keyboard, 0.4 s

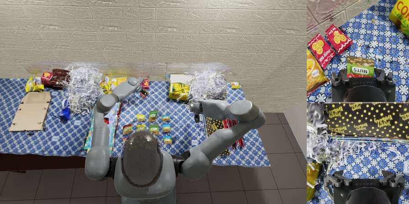R 355 1181 525, 17 97 18, 10 17 -98, 101. L -72 1269 796, 26 92 29, 77 -2 -63, 74. Camera 1339, 1 88 48, 100 -1 0

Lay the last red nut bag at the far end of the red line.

L> r3 w1 x5
